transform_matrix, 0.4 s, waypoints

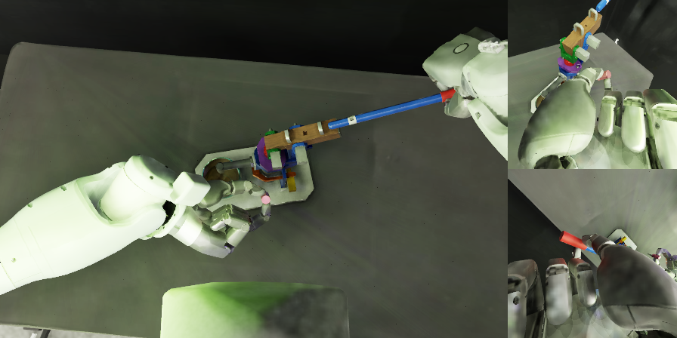R 512 -294 312, 2 -28 -96, -99 -12 1, 13, tips -47 -80 195, -45 -101 195, -29 -74 101, -9 -77 96, 10 -85 87. L 376 -15 206, 44 -89 -10, -81 -36 -46, 11, tips -41 86 192, -42 106 191, -23 80 98, -2 81 92, 15 86 84. Camera 175 2 1053, 28 0 -96, 0 -100 0
right matrix: 0.115 -0.993 0.019 0.512 -0.953 -0.115 -0.281 -0.294 0.282 0.014 -0.959 0.312; gripper: 0.013; thumb: -0.047 -0.080 0.195; index: -0.045 -0.101 0.195; middle: -0.029 -0.074 0.101; ring: -0.009 -0.077 0.096; little: 0.010 -0.085 0.087
left matrix: -0.373 -0.814 0.445 0.376 -0.281 -0.358 -0.891 -0.015 0.884 -0.457 -0.096 0.206; gripper: 0.011; thumb: -0.041 0.086 0.192; index: -0.042 0.106 0.191; middle: -0.023 0.080 0.098; ring: -0.002 0.081 0.092; little: 0.015 0.086 0.084

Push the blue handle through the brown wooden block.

right matrix: 0.114 -0.993 0.018 0.512 -0.953 -0.114 -0.282 -0.294 0.282 0.015 -0.959 0.312; gripper: 0.000; middle: -0.029 -0.073 0.101
left matrix: -0.019 -0.820 0.573 0.424 -0.016 -0.572 -0.820 -0.024 1.000 -0.024 -0.002 0.262; gripper: 0.000; index: -0.042 0.105 0.191
